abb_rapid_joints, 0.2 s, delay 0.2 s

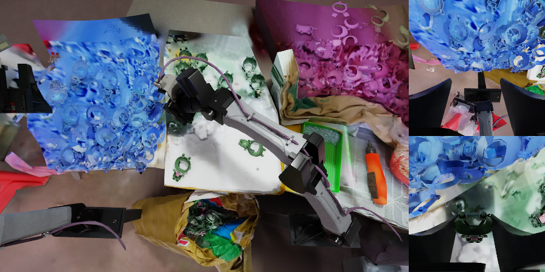R joints 51 146 136 -33 -12 -10, 384 117 102, 29 69 -67, 92 -39 -1, 57. L joints 11 86 110 -88 4 9, 276 448 311, 44 1 -90, 2 -100 0, 87. Camera 74 11 705, 34 1 -94, 3 -100 0
T_ROB_R: MoveAbsJ [50.8,146.1,136.3,-33.0,-12.4,-10.5], vmax, fine, tool0;
T_ROB_R: g_MoveTo 57.0;
T_ROB_L: MoveAbsJ [11.1,86.3,110.2,-87.8,4.5,8.8], vmax, fine, tool0;
T_ROB_L: g_MoveTo 87.0;

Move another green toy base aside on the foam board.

T_ROB_R: MoveAbsJ [49.7,140.9,131.7,-34.9,-17.4,-15.5], vmax, fine, tool0;
T_ROB_R: g_MoveTo 42.1;
